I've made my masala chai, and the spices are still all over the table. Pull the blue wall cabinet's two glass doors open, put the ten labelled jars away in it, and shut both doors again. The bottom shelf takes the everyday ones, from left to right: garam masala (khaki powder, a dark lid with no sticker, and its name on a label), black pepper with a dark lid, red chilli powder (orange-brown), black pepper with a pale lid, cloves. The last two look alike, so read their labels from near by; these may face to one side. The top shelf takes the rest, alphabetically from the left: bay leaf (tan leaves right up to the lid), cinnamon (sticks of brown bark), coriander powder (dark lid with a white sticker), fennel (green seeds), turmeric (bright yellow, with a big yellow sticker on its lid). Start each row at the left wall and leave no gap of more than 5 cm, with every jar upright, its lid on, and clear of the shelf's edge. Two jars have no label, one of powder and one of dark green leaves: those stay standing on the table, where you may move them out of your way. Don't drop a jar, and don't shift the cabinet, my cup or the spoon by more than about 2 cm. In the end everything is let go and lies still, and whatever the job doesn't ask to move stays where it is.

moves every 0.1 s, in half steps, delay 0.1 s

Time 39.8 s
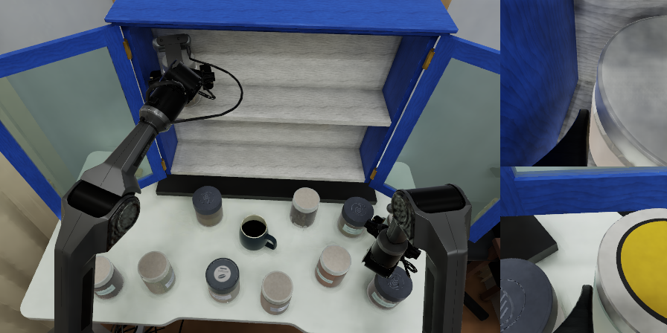C551 R608712361553557563577500436077 L465633420484557580598500520094

hold
L500496498
L500496500
L500496500
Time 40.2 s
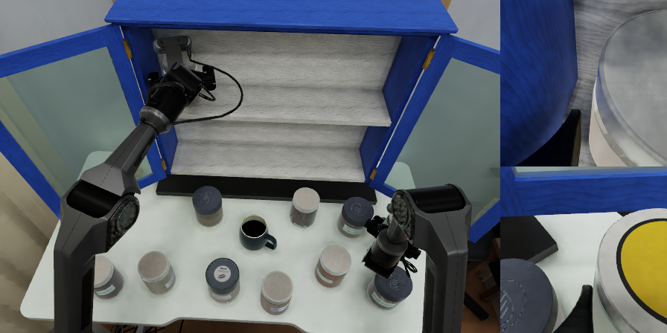C551 R608712361553557563577500436077 L465633420483557581598499520095

hold
L509500486
L517500473498502500500
L518498463
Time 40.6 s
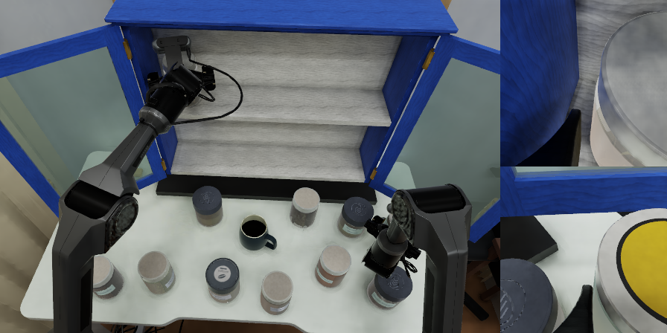C551 R608712361553557563577500436077 L465633418483557581598500521095

L518496461
L512496455
L508496450
L503494438
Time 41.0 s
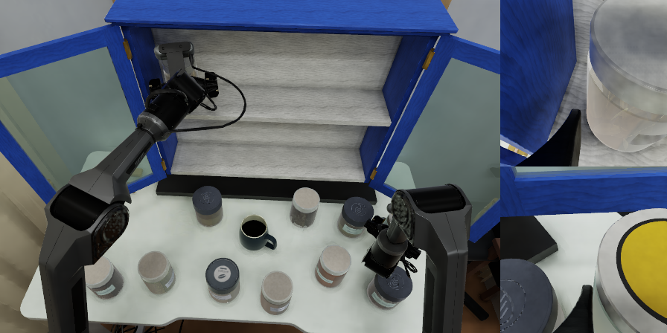C551 R608712361553557563577500436077 L467632411484557581598500520095

L501492428
L510500425500506502500
L520512427496512504500
L537532442494522506500
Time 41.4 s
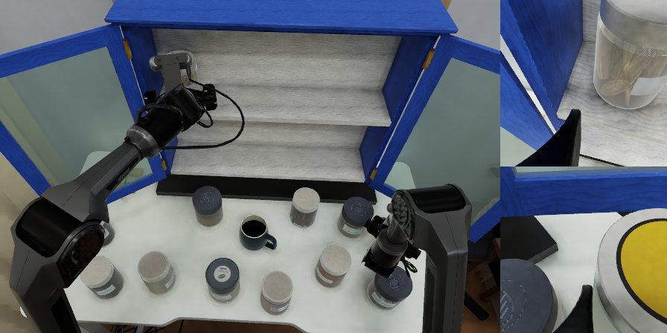C551 R608712361553557563577500436077 L468631398486557581599501517095

L548548456492530508500
R488476503502492508490 L557560469490534508500
R476454503503486514490 L561564477490536508500
R464436506505480518490 L555558481492532506500
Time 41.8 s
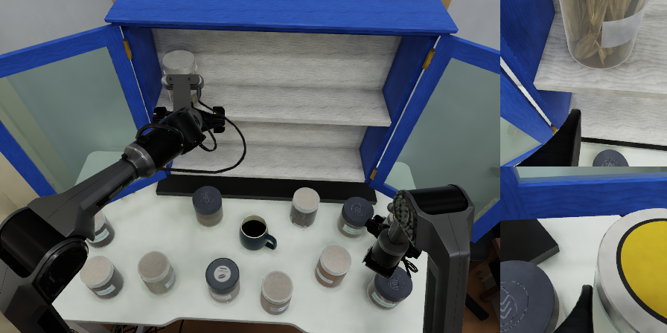C551 R606708361550557565579502438077 L475639392497560580600505500095

R458430506503478518490 L549552484492528504500
R456430504503476518490 L545546486492524504500
R468454504501482512490 L531532488494516502500
R470456503500480510490 L529536489494516502500
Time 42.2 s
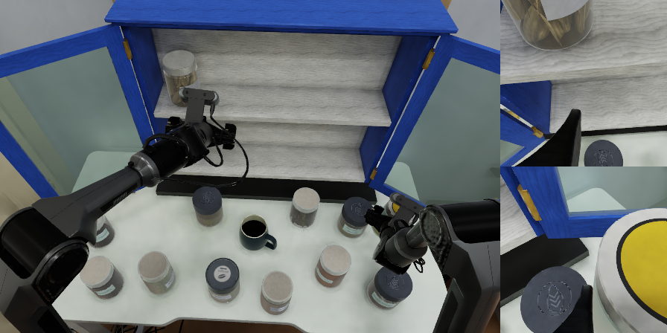C551 R600696362536558573584513448077 L482646390506562578599507486095

R466448504502478508490 L531544486492518502500
R460432504504472510490 L537550482492520504500
R466446506502478506490 L531542484492516504500
R466446506502476504490 L533544484492516502500
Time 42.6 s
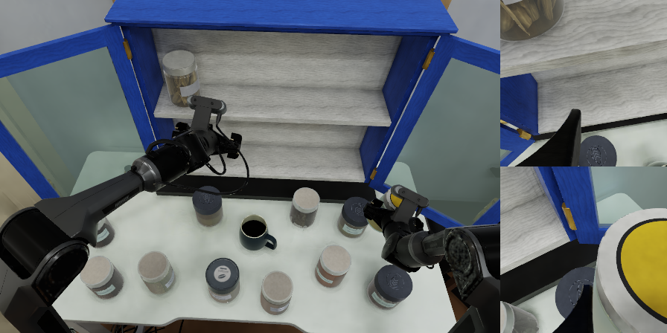C551 R594686362525557578589518458077 L486650387513563576597508477095

R464442504504476502490 L533550482492518502500
R458428506506472500490 L537558480492520504500
R468444508504476498490 L531550482492516504500
R468442506502476496490 L529550481492516504500
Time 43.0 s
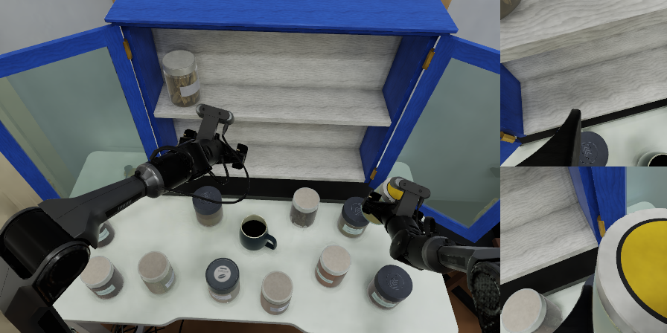C551 R588677362514555582593521470077 L490655385519565573595508468095

R466432506504474496490 L531550478492518502500
R460416506504470494490 L535556474492520502500
R472432507504476494490 L529546481492516502500
R468444508494476492490 L533554472492520502500
